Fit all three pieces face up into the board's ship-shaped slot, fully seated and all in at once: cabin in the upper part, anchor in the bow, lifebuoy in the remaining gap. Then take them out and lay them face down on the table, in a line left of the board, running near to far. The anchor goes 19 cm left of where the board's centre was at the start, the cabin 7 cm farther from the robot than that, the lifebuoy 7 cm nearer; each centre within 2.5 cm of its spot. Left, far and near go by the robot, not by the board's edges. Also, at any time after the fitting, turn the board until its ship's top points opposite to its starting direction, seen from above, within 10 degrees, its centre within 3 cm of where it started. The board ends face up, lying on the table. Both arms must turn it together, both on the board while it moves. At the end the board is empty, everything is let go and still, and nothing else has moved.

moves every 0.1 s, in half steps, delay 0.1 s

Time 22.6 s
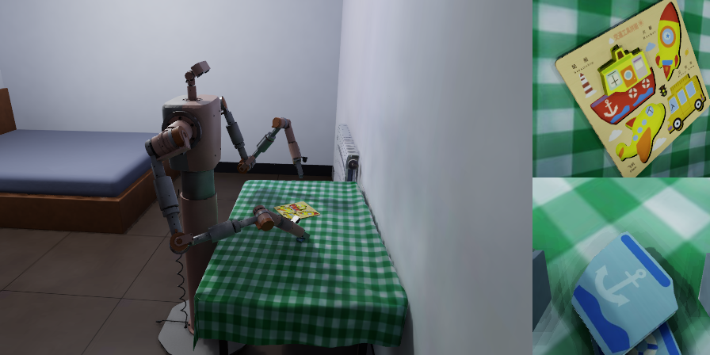C520 R543712643563560550563498423058e424683568 L549682746524582448490449415078e478680803

R500498500500500502492
R500498500500500500492
R500500500500500500492
R500500500500500500492
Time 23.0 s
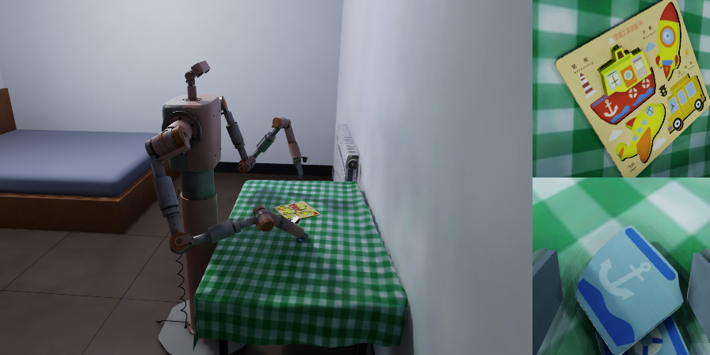C520 R543713643562560550563499423047e424683568 L549682746524582448490449415078e478680803

R500500500500500500492
R500500500500500500492
R500500500500500500492
R500500500500500500492
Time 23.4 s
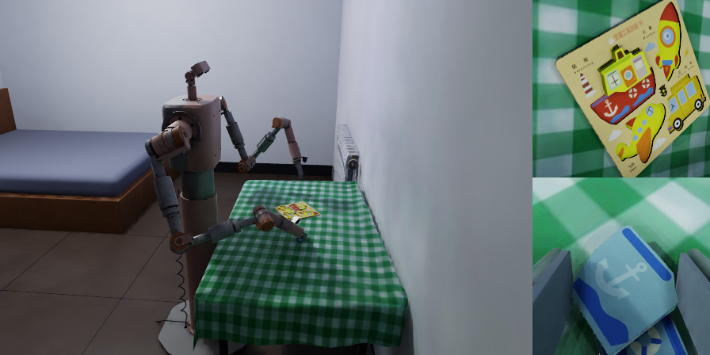C520 R543713643562560550563499423040e424683568 L549682746524582448490449415078e478680803

R500500500500500500495
R500500500500500500495
R504476498500500500506
R506450497
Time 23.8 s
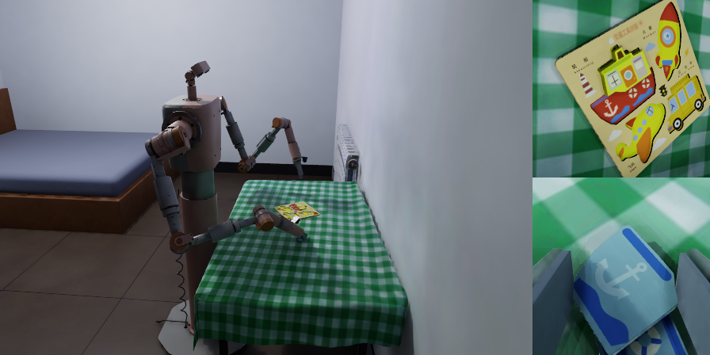C520 R542712643562561550563499423040e425682567 L549682746524582448490449415078e478680803

R506462497
R504486500
hold
hold
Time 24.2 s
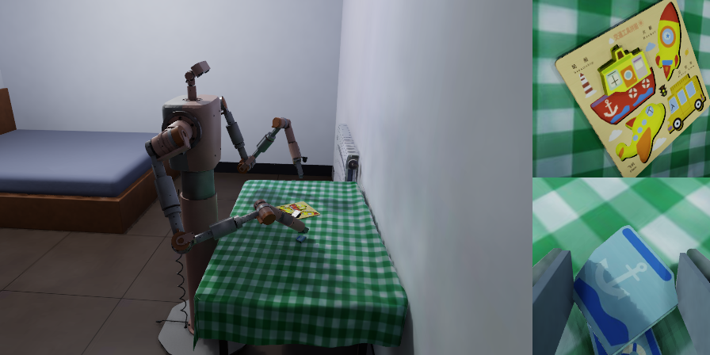C520 R543706643563560550563498423040e428682568 L549682746524582448490449415078e478680803

hold
R497502528498494502500
R494502559496488502500
R494500575494484503500
R497500549496490502500
R497498549498490502500
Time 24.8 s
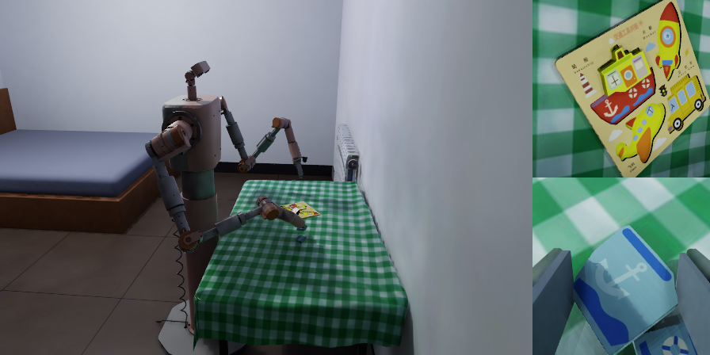C520 R542706655557563553570498428040e433683572 L549682746524582448490449415078e478680803

R495500563494486503500
R496498571494484503500
R496496573494484503500
R496498573494484503500
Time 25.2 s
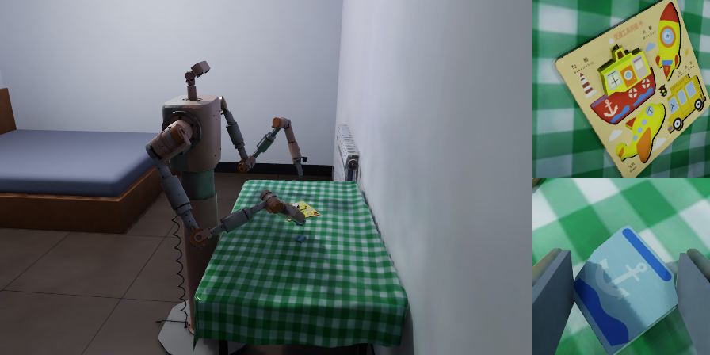C520 R541707666550566556576497436040e441683578 L549682746524582448490449415078e478680803

R496496573496484502500
R494498571496486504500
R494498573494484505500
R496498573494484503500
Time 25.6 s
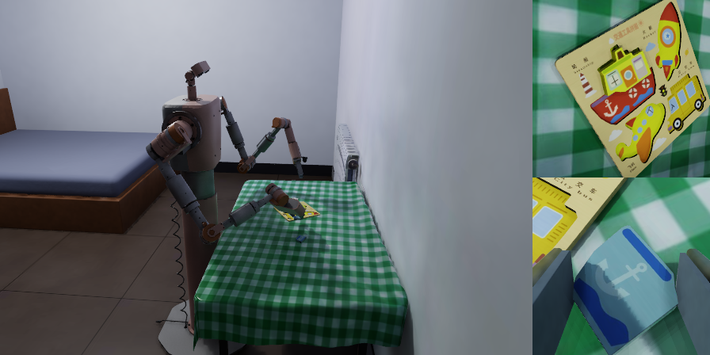C520 R540707681542570559583497445040e450682587 L549682746524582448490449415078e478680803

R496496573494486503500e538492554
R494496573494484503500
R494496573496484502500
R494498573496486504500
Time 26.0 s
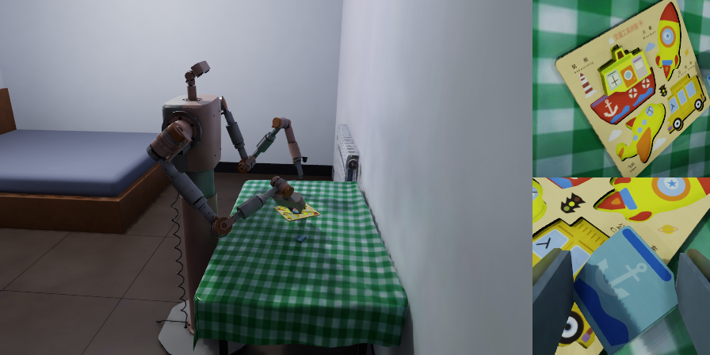C520 R540707695534573560589496454040e458679597 L549682746524582448490449415078e478680803

R494498573494484505500
R494496573494484503500
R494496571494486503500
R492498575494484503500
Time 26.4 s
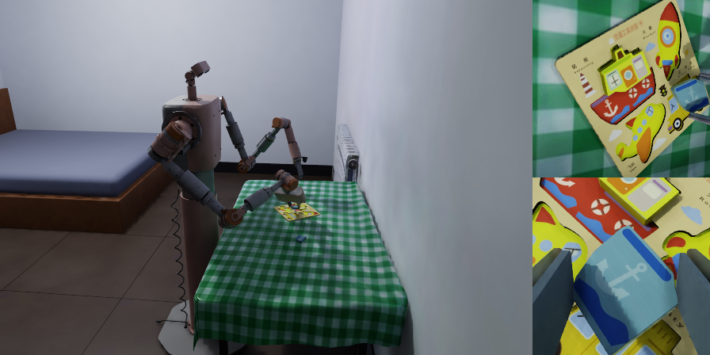C520 R538706710526576560593497464040e466675608 L549682746524582448490449415078e478680803

R494498571494484505500
R495502565494486505500
R496508557496488502500
R497508549496490502500
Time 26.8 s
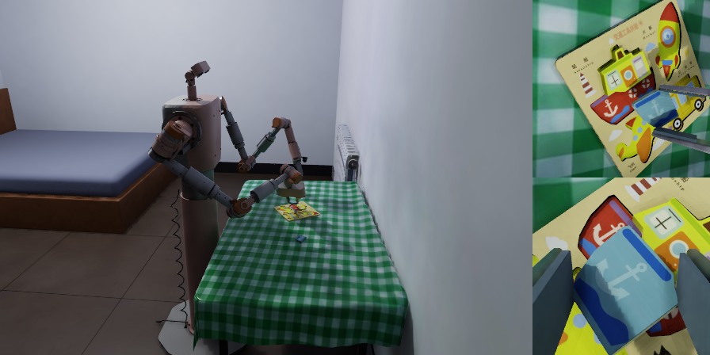C520 R537707723517579559597498474040e472670618 L549682746524582448490449415078e478680803

R496506539498492502500e523476524
R497504530498494502500e520478516
R500504514
R500508502
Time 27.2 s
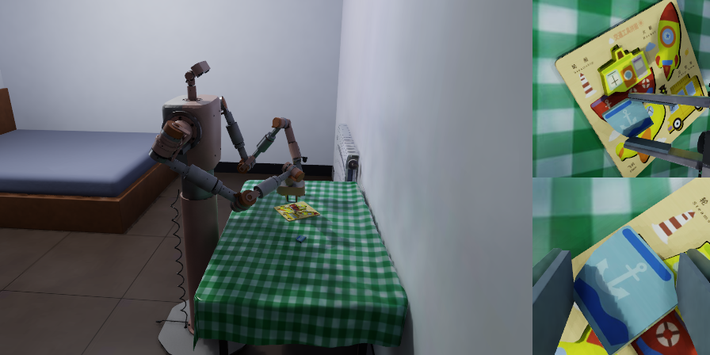C520 R537708729513580559598499478040e475666623 L549682746524582448490449415078e478680803

R500514496
R500514496
R500514496
R499514494
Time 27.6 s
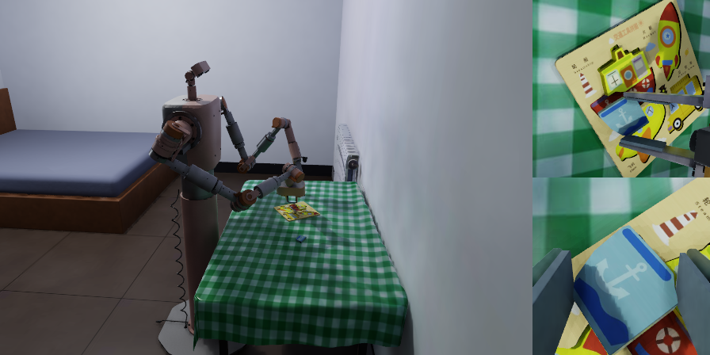C520 R537710729514580559598499479040e475666623 L549682746524582448490449415078e478680803

R499514494e505500487
R500510496e507496487
R500508496
hold
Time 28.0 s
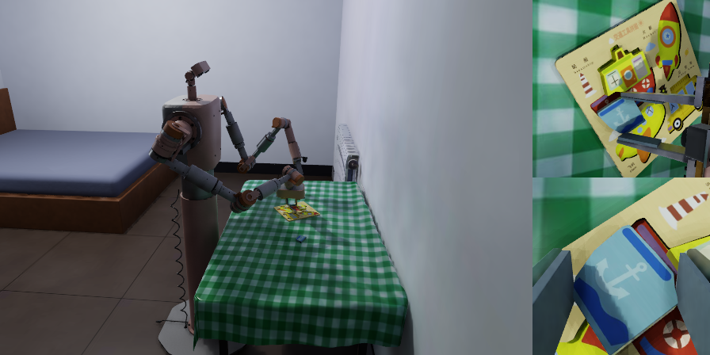C520 R536713728513580559598499479040e475667621 L549682746524582448490449415078e478680803

hold
hold
R504500504
R511500505500498500500
R513500505
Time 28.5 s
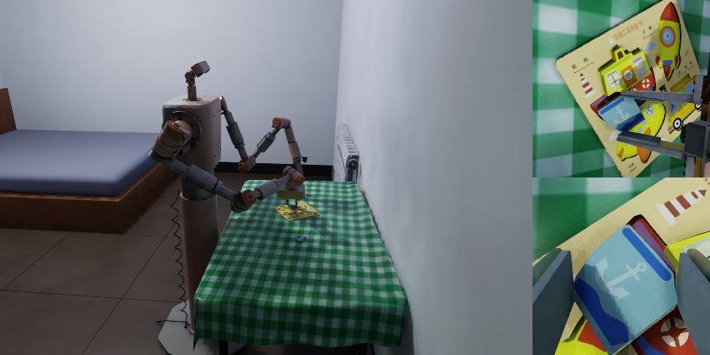C520 R538713728513580559598499479040e475666621 L549682746524582448490449415078e478680803

R511500507
R507502507
R503502508
R503500506
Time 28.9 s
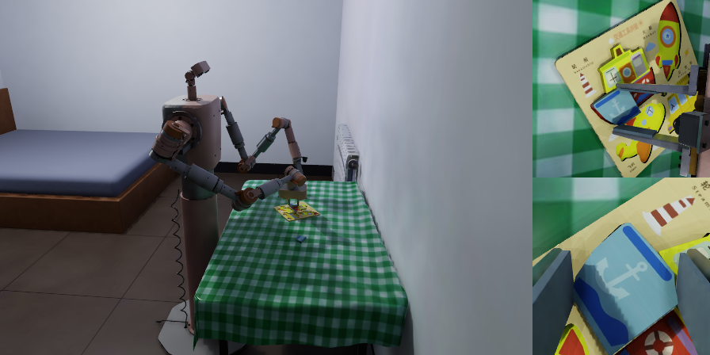C520 R539713729513580559598500479040e476665623 L549682746524582448490449415078e478680803

R502500504
hold
hold
hold
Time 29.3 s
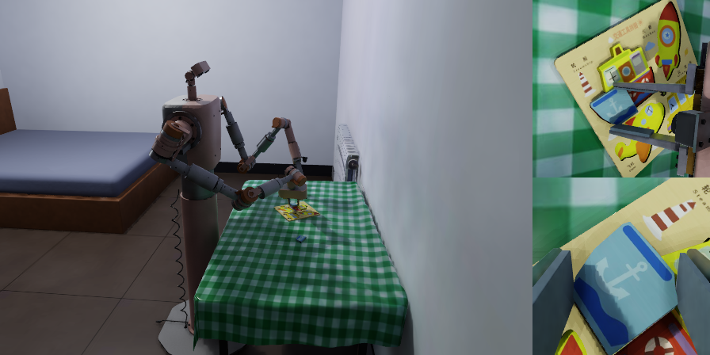C520 R539713729513580559598500479040e477665624 L549682746524582448490449415078e478680803

hold
hold
R500500500500500500514
R500500500500500500507
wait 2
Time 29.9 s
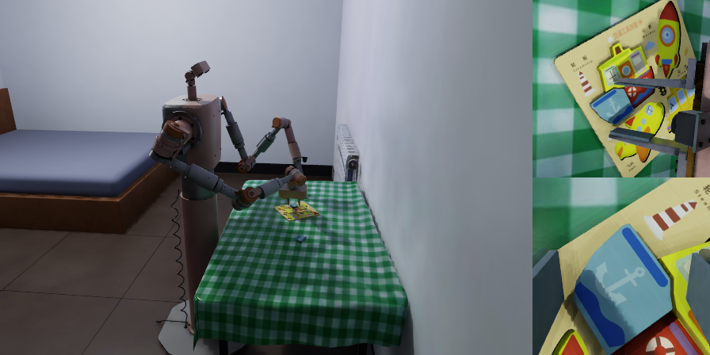C520 R539713729513580559598500479048e477665624 L549682746524582448490449415078e478680803

hold
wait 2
R500486498
R502474496
R503472470500508498525
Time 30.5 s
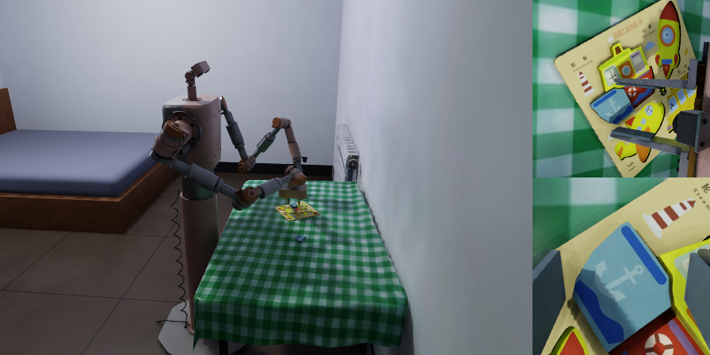C520 R539711729513580559598500480048e476665621 L549682746524582448490449415078e478680803

R504474443502518498525
R504478429502522498507
R501490454500514498500
R501496456502514498500
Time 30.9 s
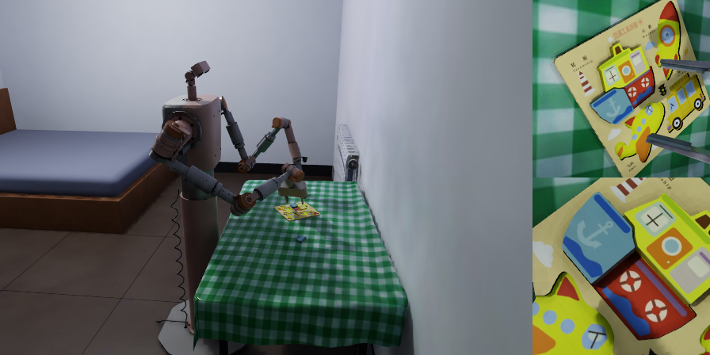C520 R541706718521579557594498467073e474668613 L549682746524582448490449415078e478680803

R501496439502520498500
R504498429502522498500
R504498427502522498500
R502498427502524498500
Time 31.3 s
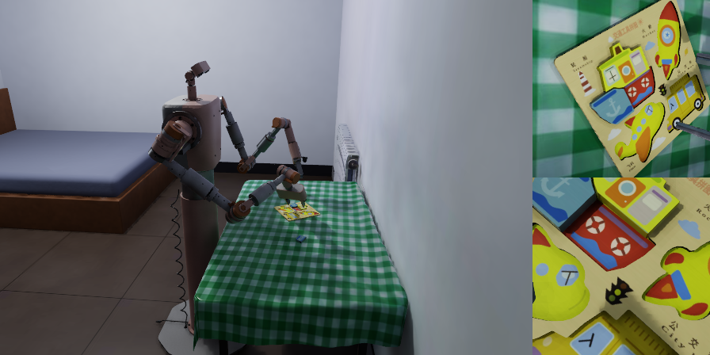C520 R541706706531578555588498453073e470672604 L549682746524582448490449415078e478680803

R502498429502522498500
R502498429502522498500
R504498427502524500500
R502498429502522498500
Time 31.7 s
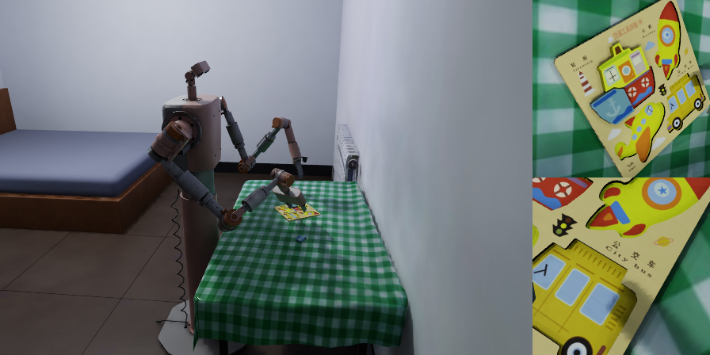C520 R542705691541577549578498438073e463676594 L549682746524582448490449415078e478680803

R502498429502522498500
R502498427502524498500
R502496429500524498500
R502496429500522500500
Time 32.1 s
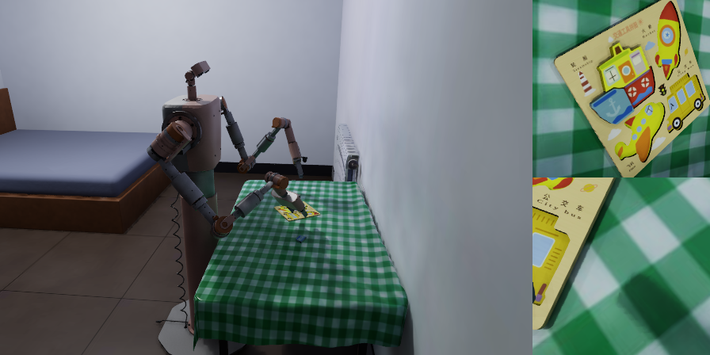C520 R542704677550576542567498425073e456679587 L549682746524582448490449415078e478680803

R504498427502524500500
R504498427502524498500e459514478
R500498430502522498500
R502498425502524498500
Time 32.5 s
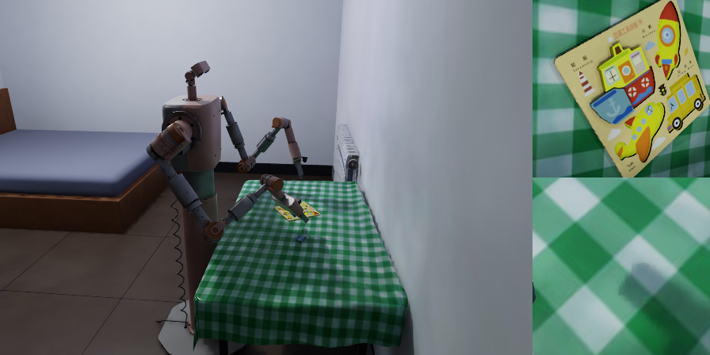C520 R543704662557575535553499415073e449681582 L549682746524582448490449415078e478680803

R502498429502522498500
R501502436502520500500
R502506443500518500500
R501506456500514500500
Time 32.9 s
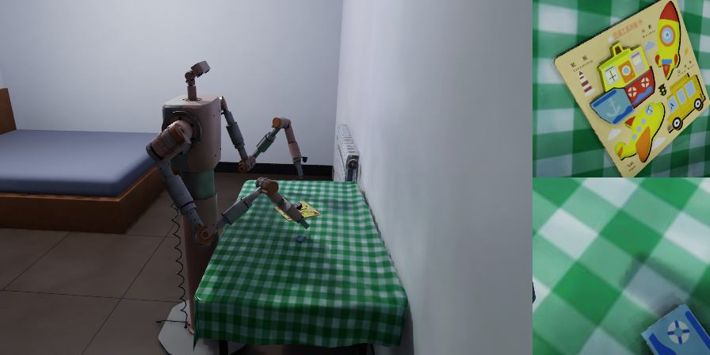C520 R544704649562574526539499408073e443682578 L549682746524582448490449415078e478680803

R500506464500512500500
R501506470500510500500
R501504476500508498500
R500502486
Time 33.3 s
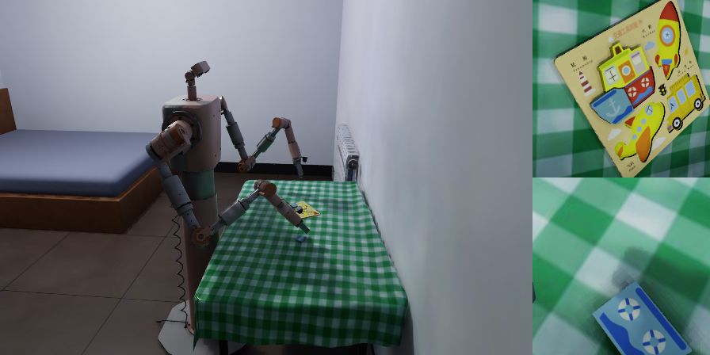C520 R544705643564574521532499405073e440682576 L549682746524582448490449415078e478680803

R499506494
R498512496
R498514496
R498514498
